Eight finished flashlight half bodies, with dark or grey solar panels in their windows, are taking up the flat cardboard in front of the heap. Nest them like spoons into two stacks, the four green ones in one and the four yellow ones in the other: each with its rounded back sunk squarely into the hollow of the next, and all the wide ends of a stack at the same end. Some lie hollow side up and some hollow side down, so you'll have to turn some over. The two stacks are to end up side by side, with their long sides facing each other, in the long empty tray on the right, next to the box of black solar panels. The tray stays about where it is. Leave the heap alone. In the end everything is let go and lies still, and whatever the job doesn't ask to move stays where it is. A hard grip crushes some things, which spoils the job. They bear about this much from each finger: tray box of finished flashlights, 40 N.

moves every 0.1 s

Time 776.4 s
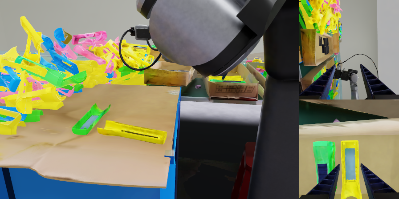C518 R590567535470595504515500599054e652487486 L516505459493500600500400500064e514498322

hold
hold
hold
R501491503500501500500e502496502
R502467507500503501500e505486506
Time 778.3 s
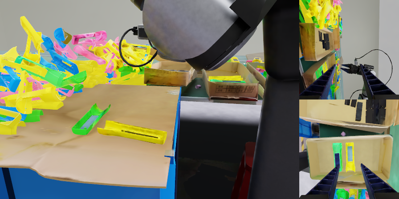C518 R590528535470595504515500599055e657469492 L522506458503502600502400502064e511495321

L536507490493519504500e483481499
L538514484489521504500e482476499
L537523476485522505500e481472499
L531532466481522507500e481469498
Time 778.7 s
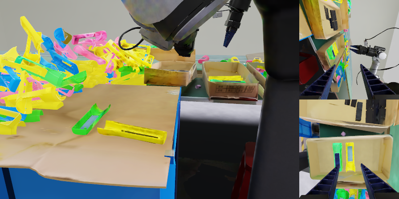C518 R590528535470595504515501599055e657469492 L537514449533521592511402519064e504485321

L521540456476520508500e482466497
L507546448472516509500e484463497
L491548440469512511500e487462496
L474546434466507514500e490462495
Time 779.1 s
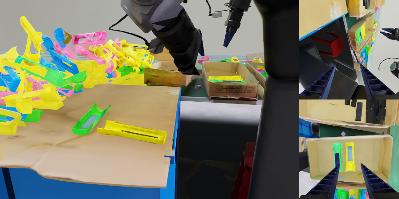C518 R590528535470595504515500599055e657469492 L538534426544562565530422554064e499470319

L459539431466502516500e494463495
L449530431468497517500e497464494
L441521432470493518500e499467494
L439510435473491519500e502470494
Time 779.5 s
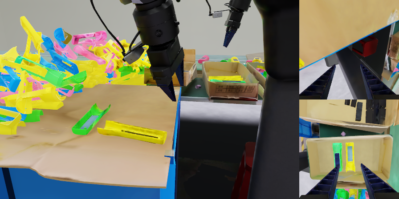C518 R590528535470595504515500599055e657469492 L516546396522593530539464585064e497456316

L441500441476489519500e503474494
L448494449481489517500e504479494
L458491460486490514500e504483495
L469491470489492510500e503488497
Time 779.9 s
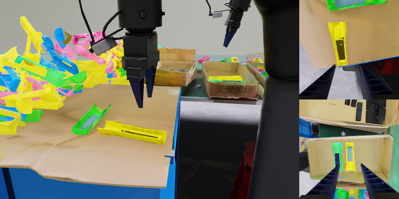C518 R590528535470595504515500599055e657469492 L496544376497600506529496595064e499448314

L482493483494495506500e502493499
L492497494498498503500e501497499
L498499499
hold
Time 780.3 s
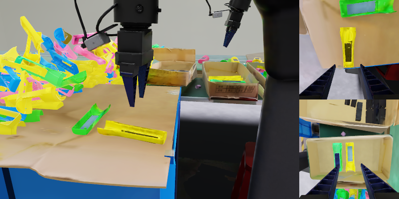C518 R590528535470595504515500599055e657469492 L493542373493600502526500596064e499447314

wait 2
L499512501e498508502
L497539501e495525507
L501561500e494540509
L507554497e498536507
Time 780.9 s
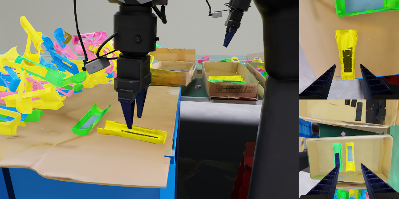C518 R590528535470595504515500599055e657469492 L492558374492600502527500596064e498456316

L506526497e500517502
L501506499
hold
hold
hold
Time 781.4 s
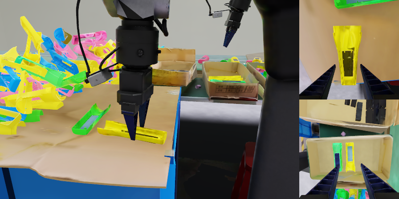C518 R590528535470595504515500599055e657469492 L493562373493600501527501596064e498459316

L500501501501500500462
L500500500500500500462
L500500499500500500475
L500500499500500500485
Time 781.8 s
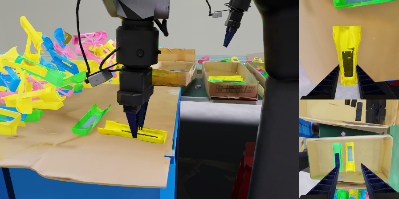C518 R590528535470595504515500599055e657469492 L493562373493600502527500596042e498459316

L500500500500500500485
L500500500500500500485
hold
L499489500e500492498
L498465501e501476495
L497446501e504465492
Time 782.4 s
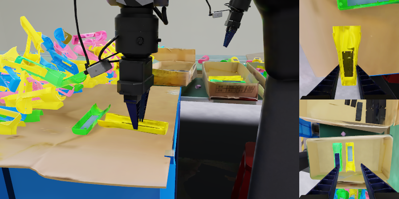C518 R590528535470595504515500599055e657469492 L493553373494600501526500597042e498454315

L498453502e505471493
L499478501e503486497
L500495501
hold
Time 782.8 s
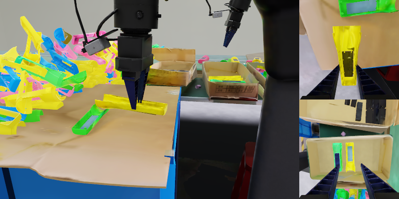C518 R590528535470595504515500599055e657469492 L493545373493600502527500596042e499448314

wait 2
L500500502500501500490e499501502
L498501508500504500490e496503506
L495502516501509500490e492507512
L492503525501514500490e489510518
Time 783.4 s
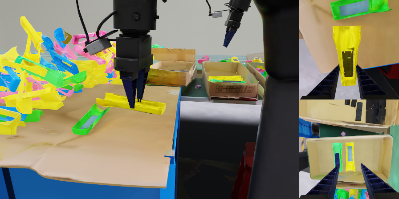C518 R590528535470595504515500599055e657469492 L492546378493600503536499593042e497450317

L490504532501517500490e486513525
L490504540502520500490e485514531
L491504545501523501490e485514536
L494503550501525501490e486515542
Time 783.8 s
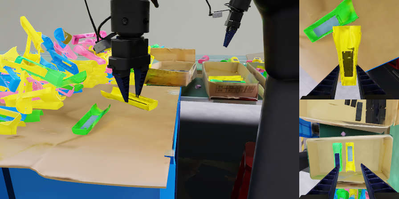C518 R590528535470595504515500599055e657469492 L489548395495600507564498577042e491456331

L497502553501527500490e489514546
L500501555501528501490e492512549
L504500557501529501490e495511551
L509500556500530501490e499510553
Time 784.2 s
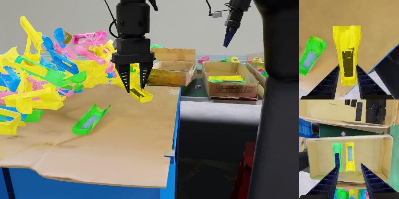C518 R590528535470595504515500599055e657469492 L490548417498600509591498542042e488461351

L513499554500528501490e503508552
L517498551500528501490e507506550
L519498546499527501490e510505547
L521498541499524501490e512503543
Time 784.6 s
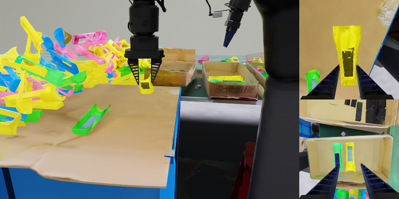C518 R590528535470595504515500599055e657469492 L498548437500600509600499502042e491464371

L521497536499522501490e513502538
L519498529499519501490e513501532
L517498523499515500490e512501525
L512498516499511500490e509500518
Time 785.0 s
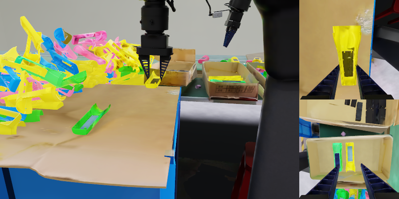C518 R590528535470595504515500599055e657469492 L505548448502600507597500476042e496464383

L507499510500506500490e506500510
L502499504e502500504
hold
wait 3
L500515502e503508502
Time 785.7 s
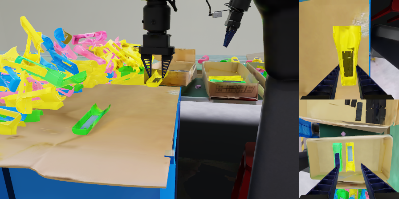C518 R590528535470595504515500599055e657469492 L506548450502600507596500472042e498465385

L500543501e509523505
L501552497e510528504
L501530495e506516502
L500508499
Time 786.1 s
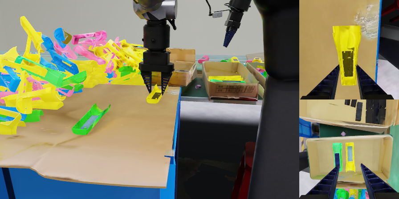C518 R590528535470595504515500599055e657469492 L506562450502600507596500472042e500472386

hold
hold
hold
L501501500500500500516
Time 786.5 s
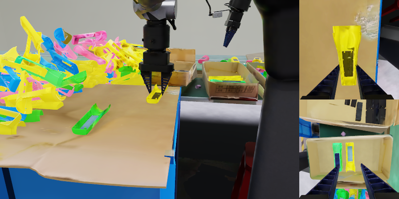C518 R590528535470595504515500599055e657469492 L506562450502600507596500473043e500472386

L500500500500500500516
L500500500500500500512
hold
hold
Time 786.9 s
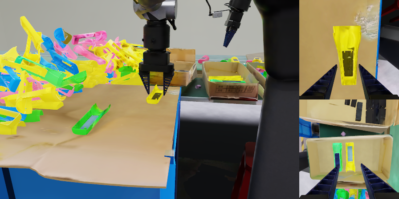C518 R590528535470595504515500599055e657469492 L507562450502600507596500472056e500471386

hold
L500482500e496491499
L500449500e490473497
L499438502e489467496
L499464503e495481498
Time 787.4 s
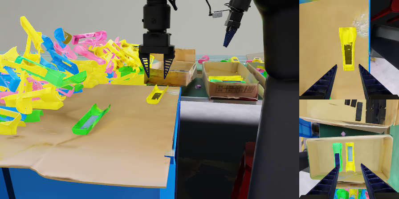C518 R590528535470595504515500599055e657469492 L507546450502600507596500472056e497464385

L500491500
hold
hold
hold
hold
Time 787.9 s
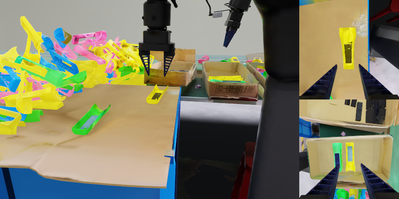C518 R590528535470595504515500599055e657469492 L507544450502600507596500472056e497463384

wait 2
L494500496e498500495
L478499485501499499500e491502481
L458500468501497497500e484505462
L442500451501495497500e481506446
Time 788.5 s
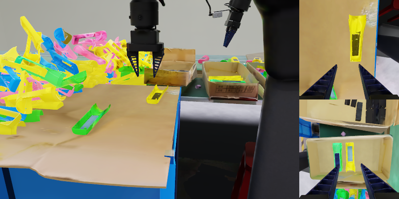C518 R590528535470595504515500599055e657469492 L494544441504600508597498474056e493463373

L435501435501495498500e484505434
L435500423501495499500e489502428
L441499416500495501500e496498430
L452497420498497502500e502495439
